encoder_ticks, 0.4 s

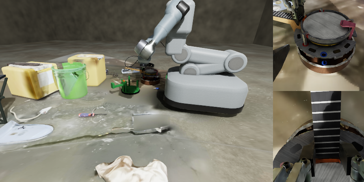R joints -37 19 -30 95 126 -38 46, 328 -411 139, 1 2 -100, -32 -95 -2, 31. L joints 26 -56 62 -100 -32 4 12, 243 -198 243, 0 -91 -42, -100 0 0, 100. Camera 43 1275 603, 20 -89 -40, -98 -22 0
1623,2264,1703,3124,3484,1612,2573,31,2343,1410,2752,915,1683,2094,2184,100

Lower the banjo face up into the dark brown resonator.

1622,2265,1701,3122,3479,1612,2576,0,2343,1409,2752,915,1683,2094,2184,101
